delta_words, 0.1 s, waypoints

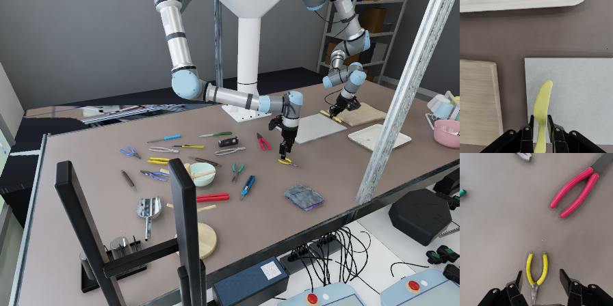R 286 753 1094, 0 100 0, 54 0 84, 70. L 658 735 1505, -15 94 30, -89 1 -46, 27. Camera 789, 0 56 83, 100 0 0

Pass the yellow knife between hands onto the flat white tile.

R left 4 down 2 near 5 tipaway 0 close 1 L left 1 down 3 away 1 close 27
